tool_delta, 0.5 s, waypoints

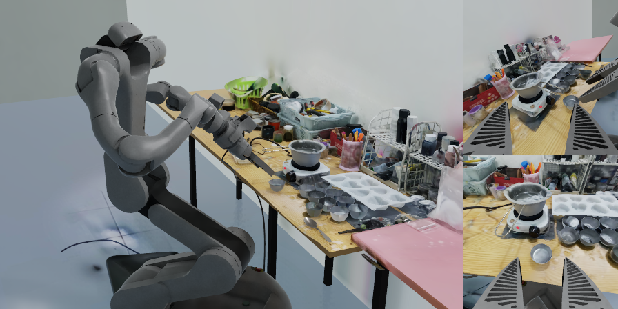R 113 703 1787, 62 71 34, 47 0 -88, 81. L 75 641 1950, 87 37 -34, -44 26 -86, 119. Camera 799, 0 34 94, 100 0 0

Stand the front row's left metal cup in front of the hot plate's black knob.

R499500498500500500501 L500500500500500500499
